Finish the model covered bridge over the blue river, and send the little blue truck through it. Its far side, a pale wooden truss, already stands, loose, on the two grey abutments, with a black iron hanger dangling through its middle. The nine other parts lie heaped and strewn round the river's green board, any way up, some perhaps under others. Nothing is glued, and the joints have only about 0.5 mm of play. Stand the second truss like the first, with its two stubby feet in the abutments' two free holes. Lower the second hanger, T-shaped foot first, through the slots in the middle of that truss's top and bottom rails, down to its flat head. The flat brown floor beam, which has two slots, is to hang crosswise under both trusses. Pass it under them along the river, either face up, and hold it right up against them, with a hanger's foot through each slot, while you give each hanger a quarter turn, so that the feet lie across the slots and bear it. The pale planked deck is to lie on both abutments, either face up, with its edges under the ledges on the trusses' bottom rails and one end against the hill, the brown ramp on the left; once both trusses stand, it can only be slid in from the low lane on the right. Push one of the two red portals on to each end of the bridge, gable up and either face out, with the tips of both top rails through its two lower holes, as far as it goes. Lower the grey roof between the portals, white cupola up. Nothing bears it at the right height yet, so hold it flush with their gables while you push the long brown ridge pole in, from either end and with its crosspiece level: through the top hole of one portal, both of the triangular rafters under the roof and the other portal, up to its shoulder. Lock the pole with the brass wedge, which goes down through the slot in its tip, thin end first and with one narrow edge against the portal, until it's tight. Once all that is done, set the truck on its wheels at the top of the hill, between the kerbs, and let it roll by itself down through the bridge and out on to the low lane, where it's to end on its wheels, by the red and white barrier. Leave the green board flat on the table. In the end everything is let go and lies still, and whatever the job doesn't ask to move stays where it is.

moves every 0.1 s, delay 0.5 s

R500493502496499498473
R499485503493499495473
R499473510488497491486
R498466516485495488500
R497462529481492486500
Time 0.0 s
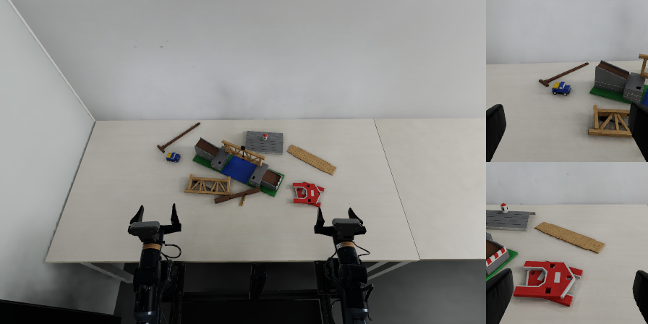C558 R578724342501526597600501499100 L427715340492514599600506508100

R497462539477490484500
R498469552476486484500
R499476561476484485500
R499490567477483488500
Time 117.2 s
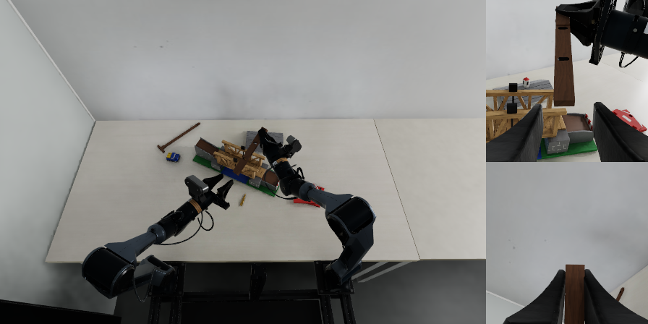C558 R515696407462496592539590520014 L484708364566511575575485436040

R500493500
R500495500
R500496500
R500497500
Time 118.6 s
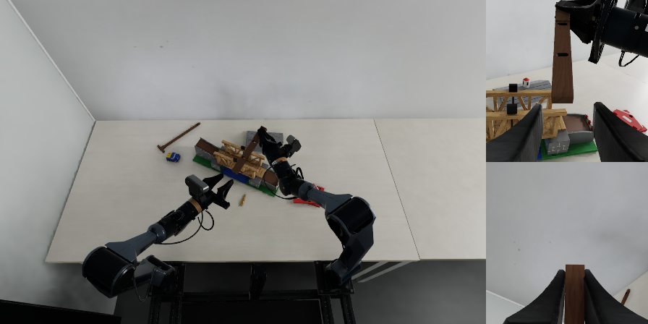C558 R514694407462494592536591521014 L485708364566511575575485436040

L510501511
L509501510
L508501509
L506500506
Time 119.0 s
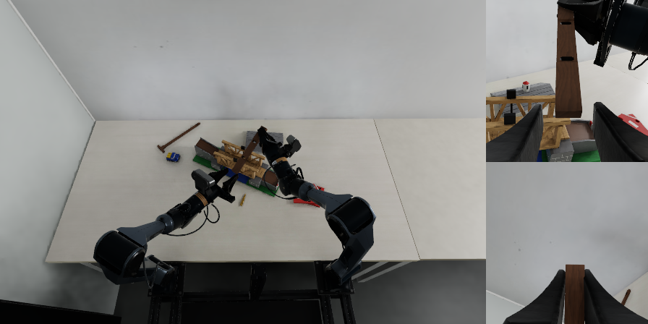C558 R514694407462494592536591521014 L489710371566511575575485436040

L506500506
L507500507
L507501507
L505501505
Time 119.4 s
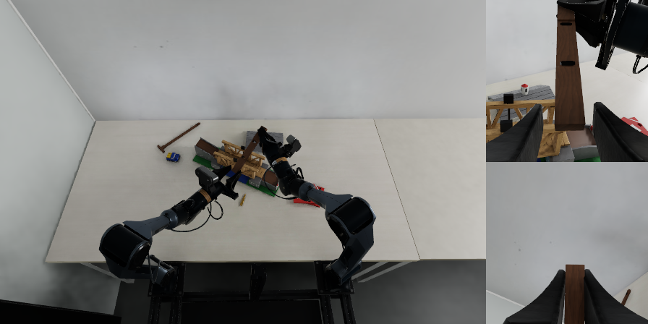C558 R514694407462494592536591521014 L491710374566511575575485436040

L503501503
L502500503
L502500502
L502500502
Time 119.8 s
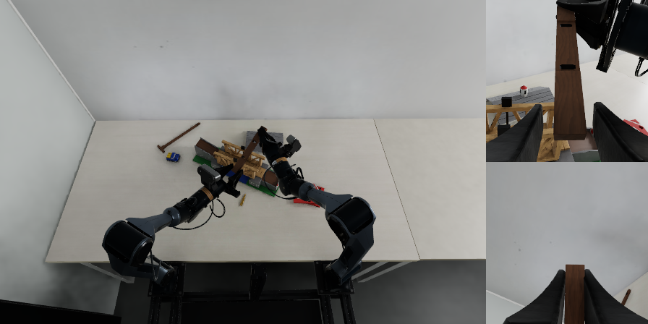C558 R514694407462494592536591521014 L493710375566511575575485436040

hold
hold
hold
hold
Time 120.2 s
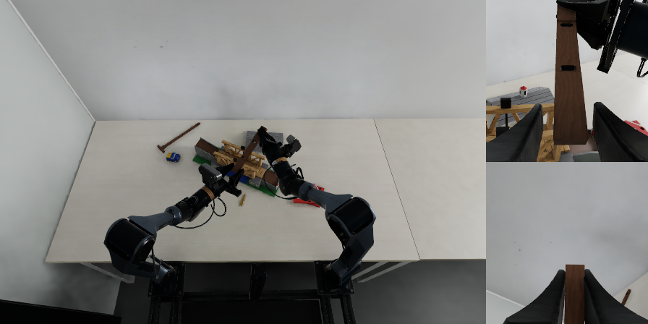C558 R514694407462494592536591521014 L494711376566511575575485436040

L500500500500500500460
L500500500500500500460
L500500500500500500475
L500500500500500500478
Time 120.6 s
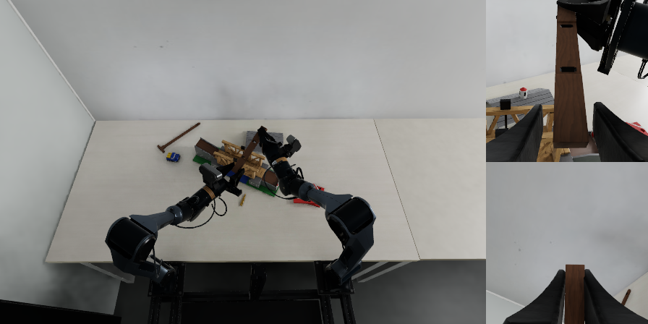C558 R514694407462494592536591521014 L494711377566510575575485436040

L500500500500500500478
L500500500500500500478
hold
hold
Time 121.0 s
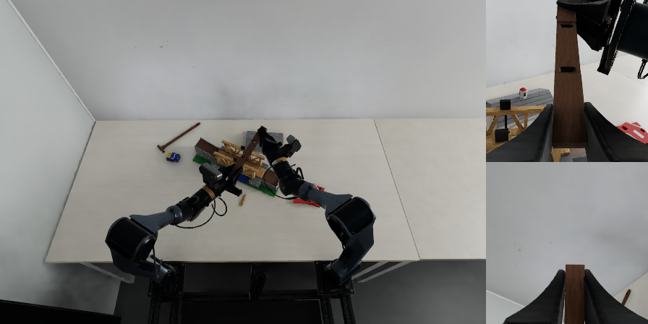C558 R514694406462494592536591521014 L494711377566510575575485436023

hold
hold
R500500500500500500519
R500501500500500500519
R500501500500500500514
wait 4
R502500497
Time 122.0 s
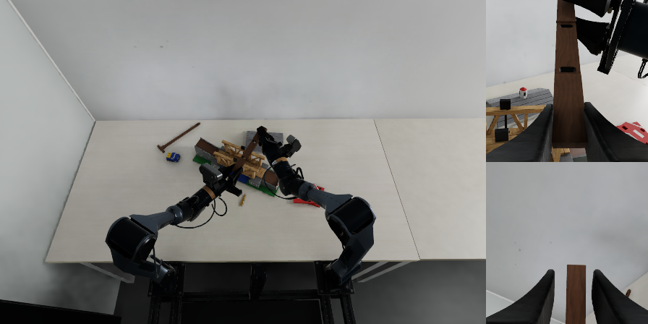C558 R514694406462494592536591521031 L494711377566510575575485436023

R503500493
R505501488
R507503484
R507504484
R507503485
R506502488
R505501492
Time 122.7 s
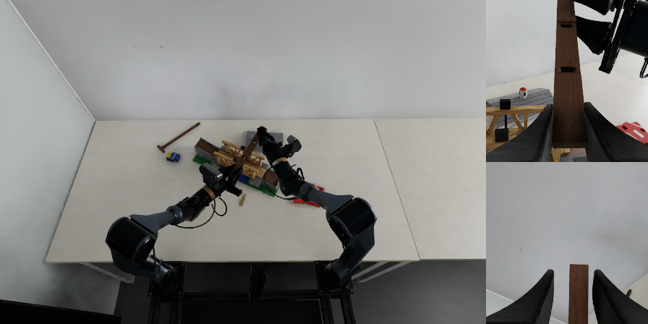C558 R515693405462493592536591521032 L494711377566510575575485436023

R504502493
R504502492
R505503491
R505502491
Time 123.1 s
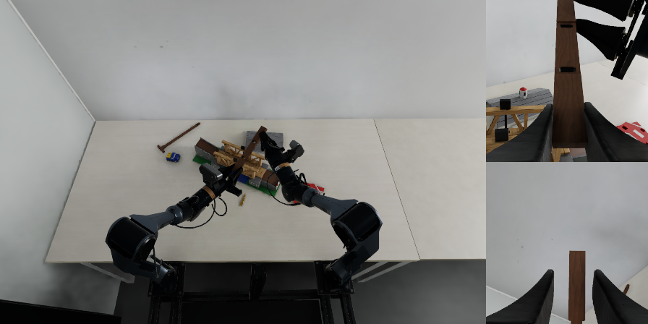C558 R517694401462494592536591521032 L494711377566510575575485436023

R504502493
R503502496
R503502498
R502502498
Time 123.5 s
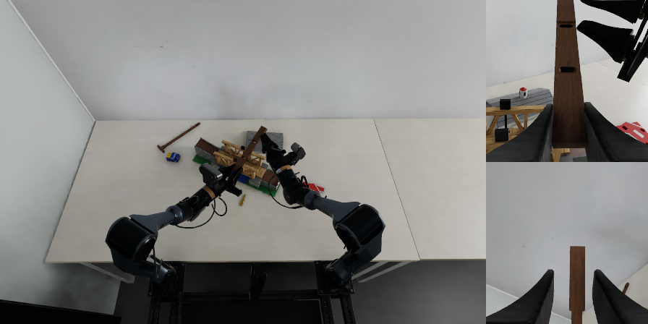C558 R517694398462494592536591521032 L494711377566510575575485436023

R502502498
R502501499
hold
hold
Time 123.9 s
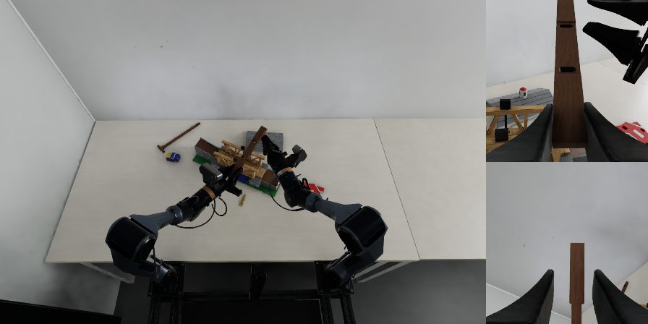C558 R518694397462494592536591521032 L494711377566510575575485436023

hold
R503501494500500499491 L492495496500497500490
R504501489499500499491 L484491492500495499490
R498505494498500493495 L470488485500491498490
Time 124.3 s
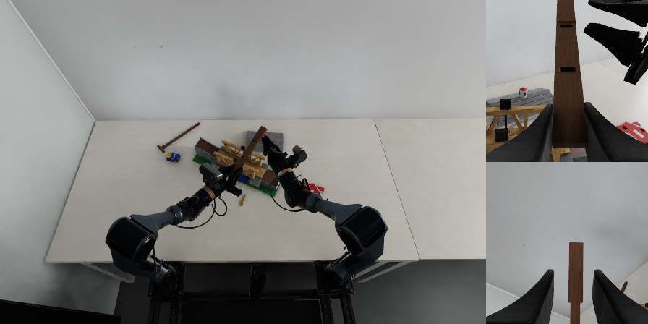C558 R518694396462493592536591521032 L494711377566510575575485436023

R491509502498499488500 L460489479498488498490
R482516515496497479500 L449493471496485497490
R474519524495495473500 L443497465494483495490
R469525530494492466500 L443515461491484496490
R468530532494490461500 L446531461488486497490
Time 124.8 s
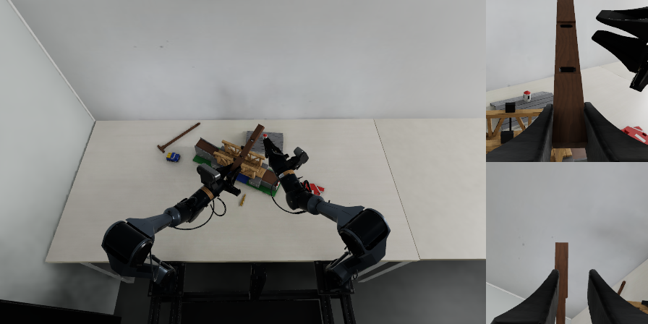C558 R519694395462494592537590521024 L492708376564509576577485438023

R470532531495488460500 L463554469483492505490
R472532529496486459500 L479569478479496513490
R477532526496484460500 L497577488479503522490
R480531523496482461500 L507578494480507527490
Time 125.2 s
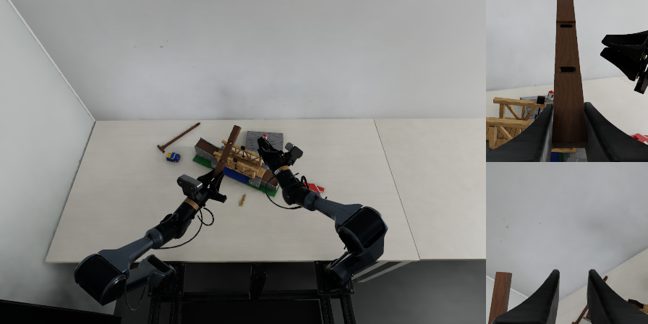C558 R513697398459504591555580522023 L475703365550507587586479453023

R484531519497481462500 L511574496481509527490
R488531517497480462500 L511568495484510525490
R492530514498478463500 L508554496489509519490
R495529512497476465500 L507543497493508514490
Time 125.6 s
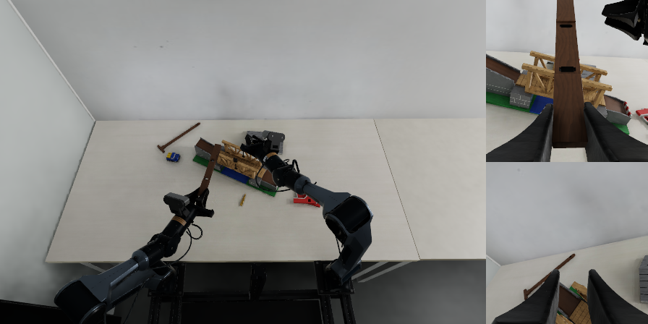C558 R504704406453524585578556527023 L464716356540521589590476465023

R498528509496476467500 L506529500497505507490
R501528506496475468500 L505521501499503503490
R505526503496476472500 L504514502
R507524501496477474500 L503512500
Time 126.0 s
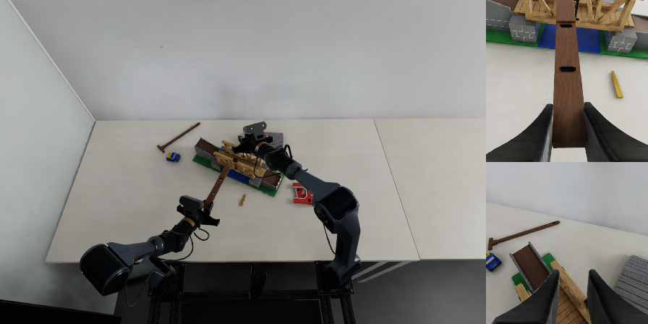C558 R496714413451548573586515548023 L466743354534555576592495462023

R509521500496481479500 L501509499
R509518500497484482500 L500506497
R509519500497490488500 L500504496
R508520501497494492500 L499504496
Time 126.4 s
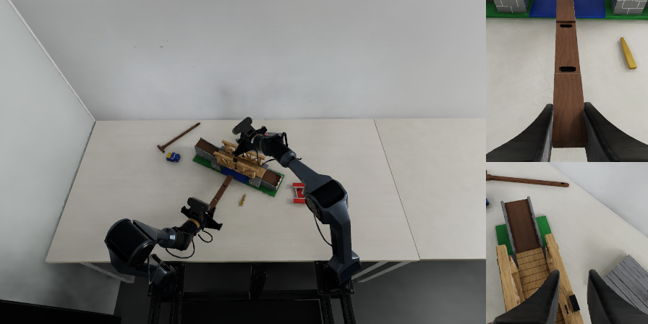C558 R494721416452566558569488571023 L467753355532561572591502458023

R506515501498498496500 L498505496
R505510502 L498505496
R505506502 L498504496
R505505501 L499502497
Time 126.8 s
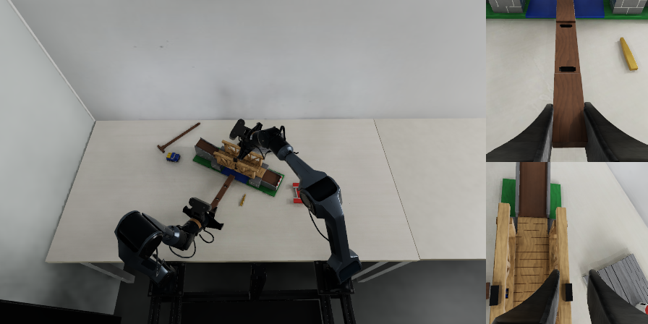C558 R495726416455576547549477584023 L468754356533560573590502457023

R505505502
R505505502
R504505501
R503504500
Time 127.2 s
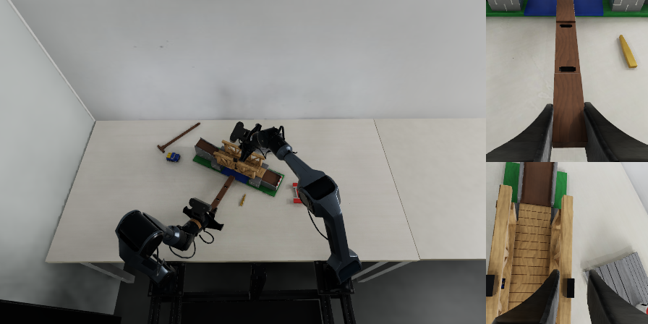C558 R496730415457579544542475587023 L468755355534561572590502457023

R501502500
hold
hold
hold
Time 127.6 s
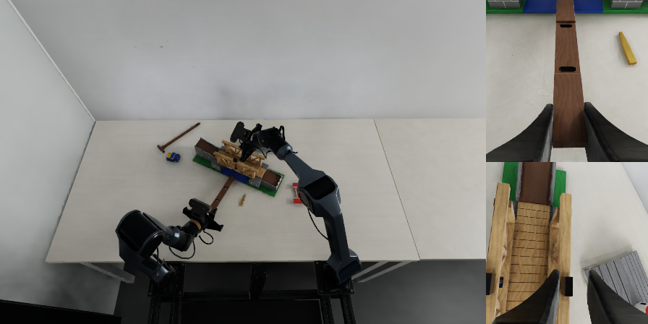C558 R496730416458579544542475587023 L468755354534561572590502456023

hold
hold
hold
hold
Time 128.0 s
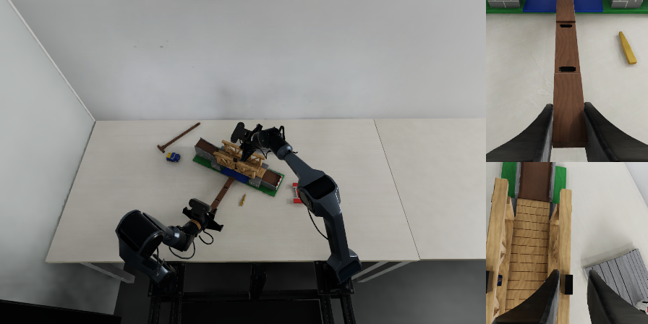C558 R497732416458580543543475587023 L468755354534561572590502456023

hold
hold
hold
L501500503
L503501505500500499490
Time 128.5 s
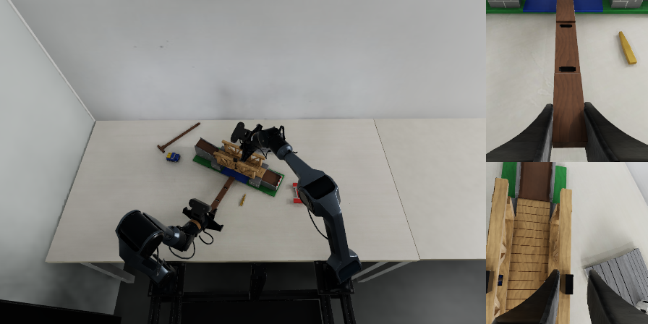C558 R497732416458580543543475587023 L468755354534561572590502456023

L503501505
L505500507
L507498510502500498490
L507498512503500498490
L508497512503500498490
L507499512503500498490
L507501511503500498490
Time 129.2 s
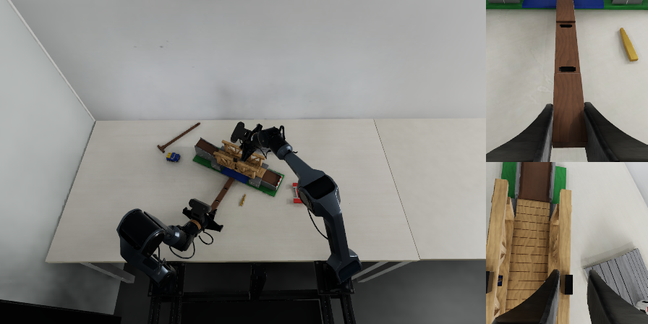C558 R497731416458580543543475587023 L467756354534562571590501456023

L506501510503500498490
L506501510503500498490
L506502510503500498490
L505501510503500499490
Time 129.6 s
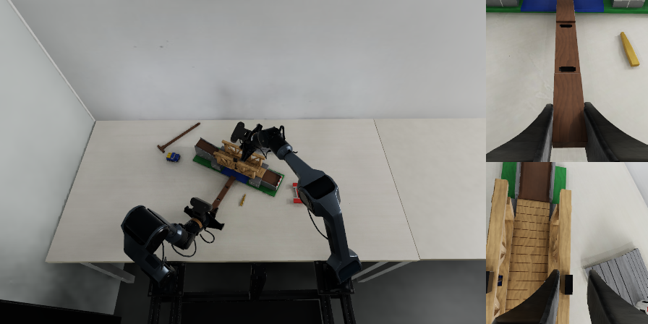C558 R497731416458580543543475587023 L469757356534561571590501456023

L506501510503500499490
L506500511
L505500510
L505500510502500499490
